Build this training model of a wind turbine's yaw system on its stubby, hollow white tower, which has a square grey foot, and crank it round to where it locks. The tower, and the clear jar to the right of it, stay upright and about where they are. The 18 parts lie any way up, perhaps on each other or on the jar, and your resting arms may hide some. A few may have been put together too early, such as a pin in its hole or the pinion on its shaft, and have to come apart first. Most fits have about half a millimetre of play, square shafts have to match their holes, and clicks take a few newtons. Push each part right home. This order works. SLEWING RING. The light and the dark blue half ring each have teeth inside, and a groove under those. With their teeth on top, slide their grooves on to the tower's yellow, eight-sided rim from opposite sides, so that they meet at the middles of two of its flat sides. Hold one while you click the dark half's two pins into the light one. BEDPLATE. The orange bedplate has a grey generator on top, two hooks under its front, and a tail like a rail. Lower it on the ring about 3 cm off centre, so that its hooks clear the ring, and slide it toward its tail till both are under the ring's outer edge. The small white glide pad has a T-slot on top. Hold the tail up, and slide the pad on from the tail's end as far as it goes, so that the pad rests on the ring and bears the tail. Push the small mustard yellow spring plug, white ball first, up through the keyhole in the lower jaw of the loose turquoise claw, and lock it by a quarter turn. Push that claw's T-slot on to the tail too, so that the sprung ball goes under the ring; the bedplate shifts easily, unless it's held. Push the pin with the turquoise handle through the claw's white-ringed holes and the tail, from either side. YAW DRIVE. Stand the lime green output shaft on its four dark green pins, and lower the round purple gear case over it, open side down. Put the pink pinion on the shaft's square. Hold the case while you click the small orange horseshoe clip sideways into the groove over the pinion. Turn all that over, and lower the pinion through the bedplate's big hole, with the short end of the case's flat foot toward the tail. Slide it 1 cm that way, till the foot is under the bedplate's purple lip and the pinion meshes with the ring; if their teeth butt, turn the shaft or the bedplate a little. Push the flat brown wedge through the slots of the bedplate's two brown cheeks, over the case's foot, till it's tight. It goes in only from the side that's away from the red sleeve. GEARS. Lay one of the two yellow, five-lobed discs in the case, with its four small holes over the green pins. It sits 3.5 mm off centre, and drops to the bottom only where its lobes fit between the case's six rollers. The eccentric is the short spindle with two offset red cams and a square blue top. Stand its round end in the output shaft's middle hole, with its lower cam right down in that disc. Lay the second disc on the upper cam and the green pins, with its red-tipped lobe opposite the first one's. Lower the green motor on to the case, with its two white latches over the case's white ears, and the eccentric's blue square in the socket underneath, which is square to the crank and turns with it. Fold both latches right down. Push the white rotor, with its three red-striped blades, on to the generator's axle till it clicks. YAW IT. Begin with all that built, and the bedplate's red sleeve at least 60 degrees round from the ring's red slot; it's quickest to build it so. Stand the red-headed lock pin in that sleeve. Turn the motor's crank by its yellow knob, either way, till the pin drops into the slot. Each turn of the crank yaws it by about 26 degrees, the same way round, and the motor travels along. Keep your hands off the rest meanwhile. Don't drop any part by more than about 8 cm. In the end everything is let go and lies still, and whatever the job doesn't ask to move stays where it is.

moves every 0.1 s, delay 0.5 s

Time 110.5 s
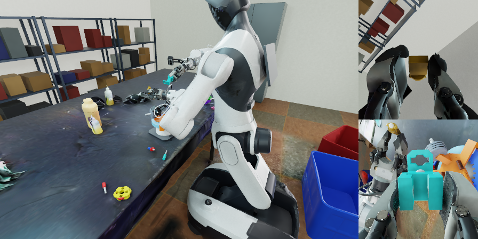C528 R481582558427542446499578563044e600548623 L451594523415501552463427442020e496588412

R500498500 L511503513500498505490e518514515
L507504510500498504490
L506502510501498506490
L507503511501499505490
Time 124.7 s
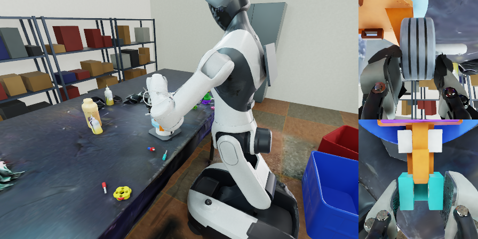C528 R502644538456588482459498591044e575572613 L455626520481586547409502459033e486580414

hold
R495499498 L501500501
R492499497 L502500501
R493499497 L502500501
R494499497 L502500501
R493499497 L502500501
R493499497 L502500501
R492499497
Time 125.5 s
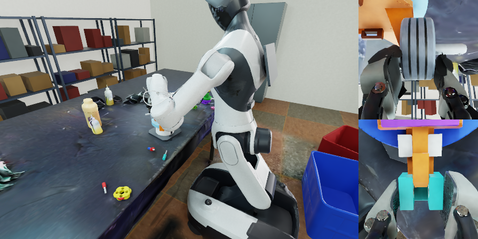C528 R501643538456588482459498591044e575572612 L455626520481586548409502459033e486580414

R491499497
R492499496 L502501501e497495499
R494499497 L502501501e497495498
R496499498 L502501501
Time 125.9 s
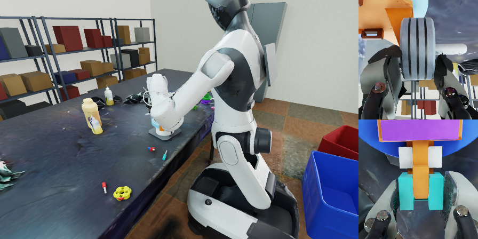C528 R499644537456588482459498591044e572573611 L455626520481586547409502459033e486580414

R497499498 L503501501
R497499498 L503501501
R497499498 L503501500
R497499499 L503501500
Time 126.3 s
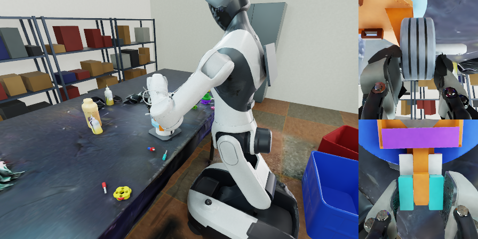C528 R497644536456588482459498591044e570573610 L455626520480586547409501459033e485579414

R497499499 L503500501
R497499499 L503500501
R497499499 L502501501
R498499499 L502501501
R498499499 L502501501
R497499499 L502501500
R497499499 L502500500
R498499499
R498499499
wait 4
R499500500500500501514
